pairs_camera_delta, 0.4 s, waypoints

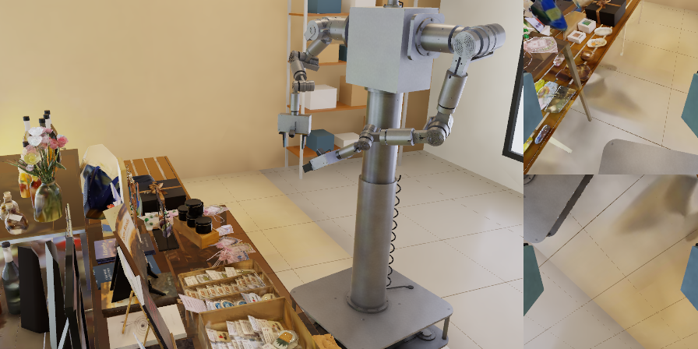R 154 -142 2368, 0 94 34, -95 -11 30, 82. L 212 -35 2028, -58 27 77, 73 -23 64, 82. Base. Camera 916, 0 -94 -34

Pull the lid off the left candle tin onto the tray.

R: position x=+0 y=+0 z=+0 rotation rx=+0.0 ry=+0.0 rz=+0.1 | L: position x=+0 y=+0 z=+0 rotation rx=+0.2 ry=-0.2 rz=-0.6 | base forward=+19 left=+3 turn_left=+1.6
